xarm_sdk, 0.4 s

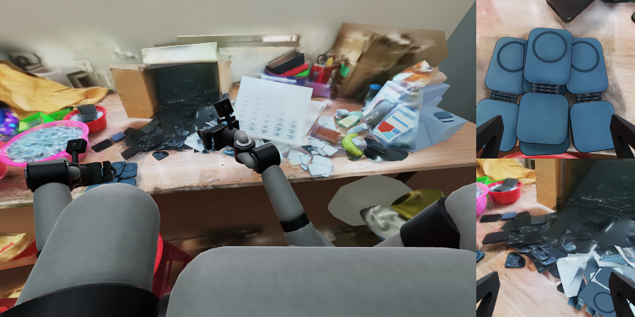R 558 158 213, 68 71 -17, 72 -69 -4, 84. L 456 535 90, 67 12 -74, 22 -97 5, 82. Base. Camera 64 61 572, 70 0 -72, 0 -100 0
right.set_servo_cartesian([558.4, 158.3, 213.2, -166.7, -79.9, 32.9])
right.set_gripper_position(796)
left.set_servo_cartesian([456.4, 535.3, 90.3, 176.5, -42.4, 15.1])
left.set_gripper_position(773)
base.move(0.0, 0.0, 0.0)

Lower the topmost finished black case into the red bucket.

right.set_servo_cartesian([558.4, 158.4, 213.4, -166.9, -80.0, 33.1])
right.set_gripper_position(804)
left.set_servo_cartesian([475.2, 536.4, 97.4, 177.8, -42.6, 14.6])
left.set_gripper_position(776)
